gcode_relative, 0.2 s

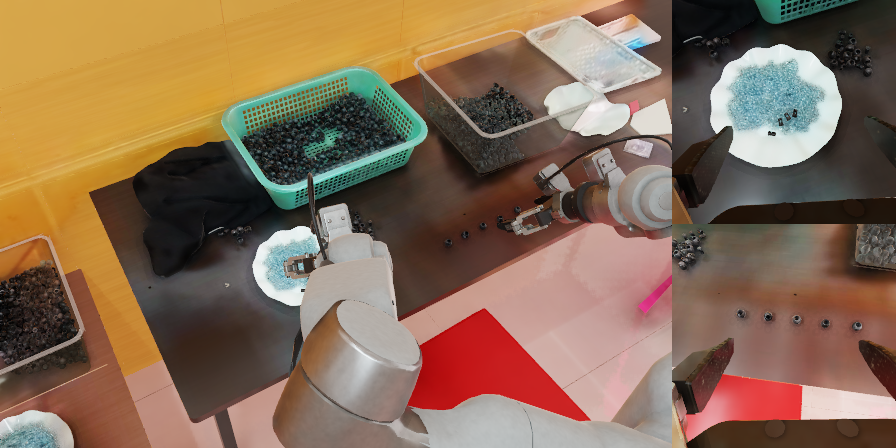R 501 -117 111, 66 9 -74, 13 -99 0, 100. L 587 254 110, 62 -16 -77, -26 -96 -1, 100. Camera -50 591 1031, 57 -33 -75, -50 -87 0

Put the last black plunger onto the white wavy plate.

T1 G91 G1 X0.0 Y0.0 Z0.0 A0.0 B0.0 C0.0 S100.4
T2 G91 G1 X-4.2 Y1.3 Z4.4 A-0.4 B-1.1 C1.8 S100.2
